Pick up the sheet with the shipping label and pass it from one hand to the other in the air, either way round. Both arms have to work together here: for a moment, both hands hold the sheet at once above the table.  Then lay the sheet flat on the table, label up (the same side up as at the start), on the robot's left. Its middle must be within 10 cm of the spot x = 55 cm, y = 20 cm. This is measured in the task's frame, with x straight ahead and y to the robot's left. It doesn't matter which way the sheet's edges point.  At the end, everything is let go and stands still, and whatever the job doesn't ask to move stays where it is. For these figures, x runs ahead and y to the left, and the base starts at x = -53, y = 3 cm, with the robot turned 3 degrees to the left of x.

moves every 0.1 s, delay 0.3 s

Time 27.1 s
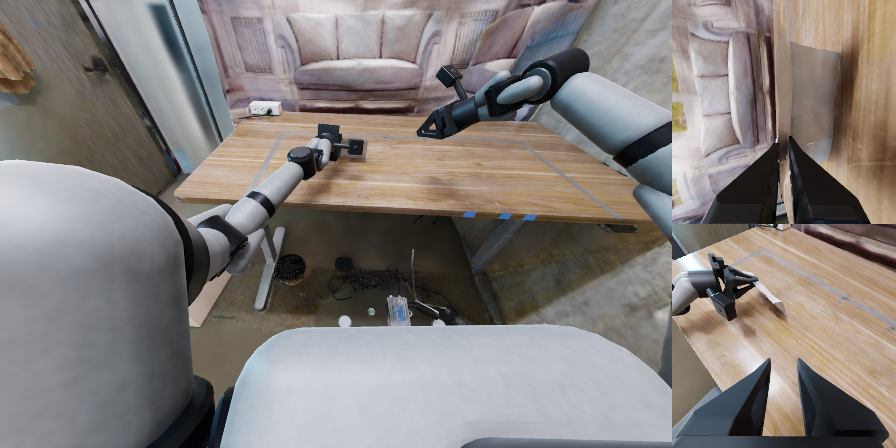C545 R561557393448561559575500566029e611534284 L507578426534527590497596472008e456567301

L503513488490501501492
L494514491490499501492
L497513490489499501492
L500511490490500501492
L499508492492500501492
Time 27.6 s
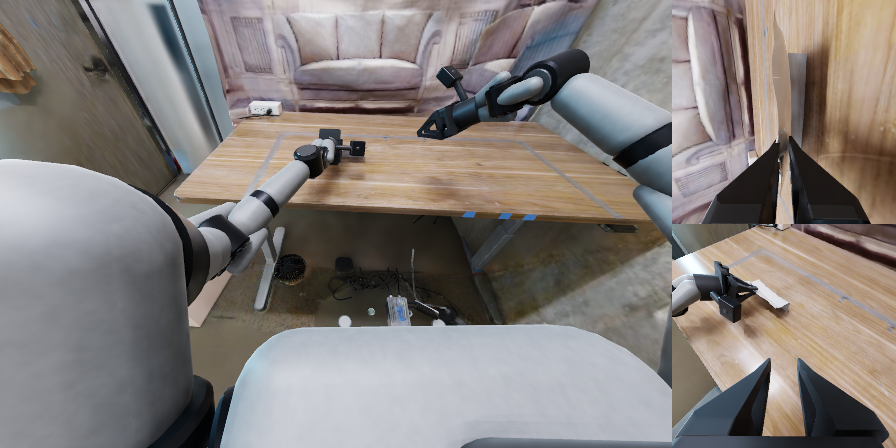C545 R561557393448561559575500566029e611534284 L506585424528545585497589454008e456567301

L498505493493500501492
L499505494493500501492
L500504494493500501492
L499502496496500500492
L499502495495500500492
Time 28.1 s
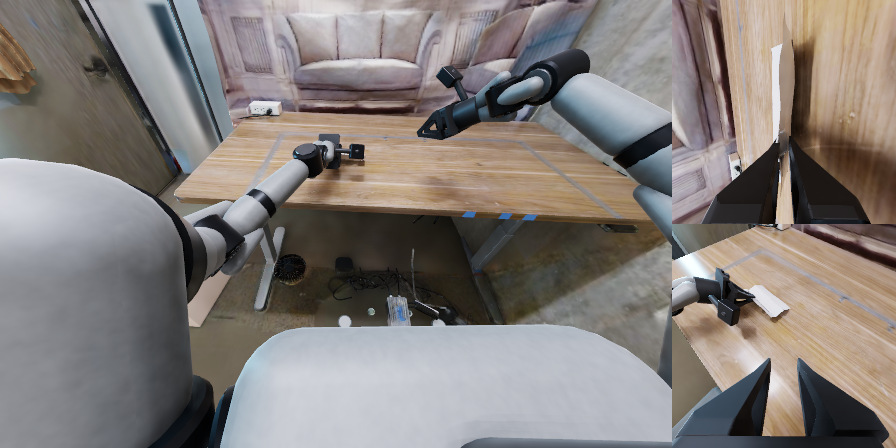C545 R561557393448561559575500566029e611534284 L506590420527557578496582442008e455566301

L498504494493500501492
L499502495494500501492
hold
hold
hold
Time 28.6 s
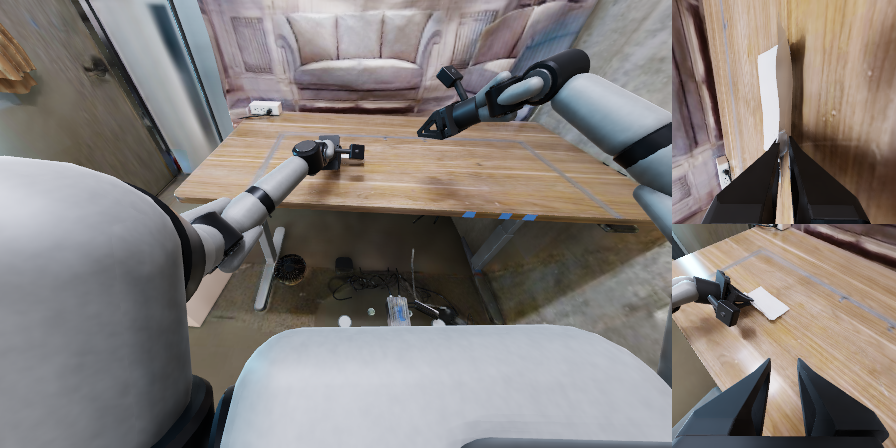C545 R561557393448561559575500566029e611534284 L506592418526565572495575434008e454565301

hold
hold
hold
hold
hold
L500499500500500500515
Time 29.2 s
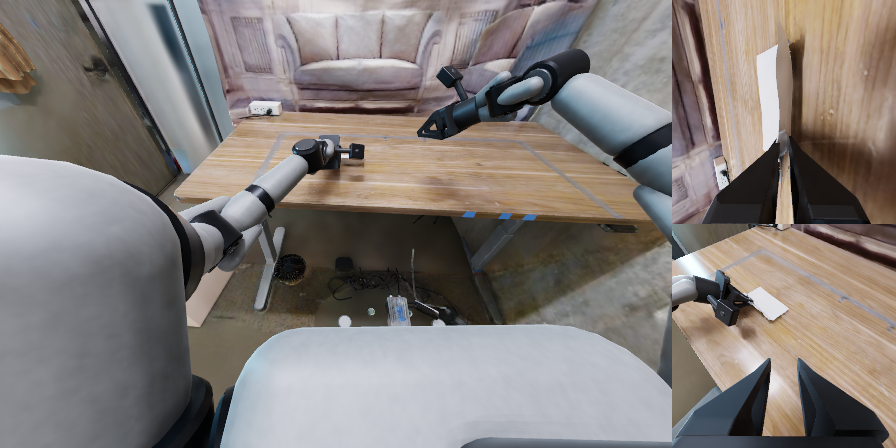C545 R562557393448561559575500566029e611534284 L506592417526566571495574433008e454564301

L500500500500500500515
L500500500500500500513
hold
hold
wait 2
L499499495
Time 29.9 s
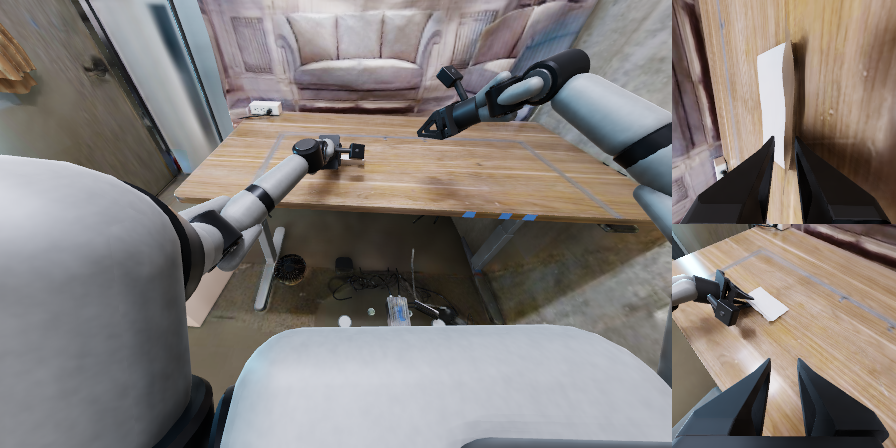C545 R562557393448561559575500566029e611534284 L506592417526566571495574433022e454564301

L499498489
L498494480500500500505
L496497474499500500505
L494487472499500500509
L493477472500499500507
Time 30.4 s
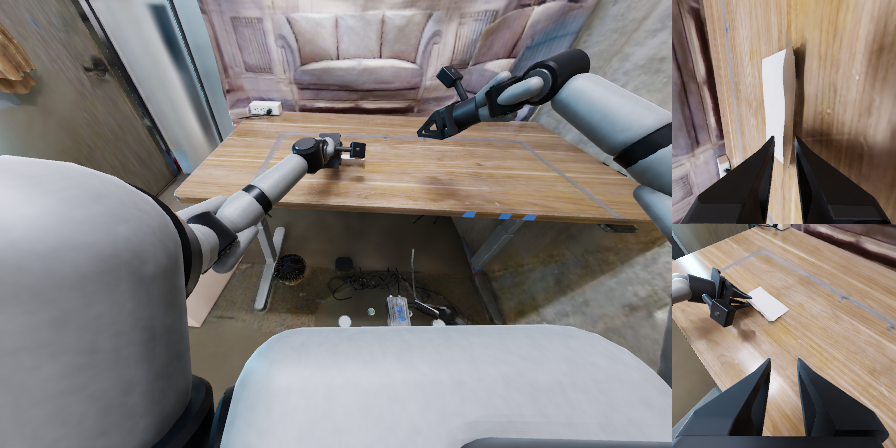C545 R562557393448561559575500566029e611534284 L506590414526565571495575434023e451564300

L495469477500500500507
L496467481
L496479491
L497490498
L498498501
